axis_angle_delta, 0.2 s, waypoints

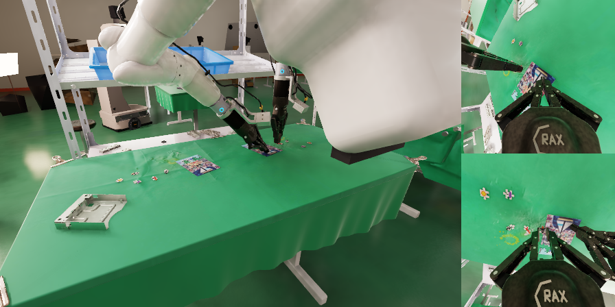R 384 -228 35, -3 1 -100, -39 92 2, 17. L 350 -147 16, -2 -70 -71, -69 52 -50, 0. Camera -345 385 381, 81 -43 -40, -47 -88 0

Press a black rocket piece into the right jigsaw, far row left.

right position: 2.1 2.9 -0.4; rotation: 0.49 -0.37 -0.79 0.5; gripper: 0.4
left position: 0.0 0.0 -0.2; rotation: 0.51 0.81 0.31 0.1
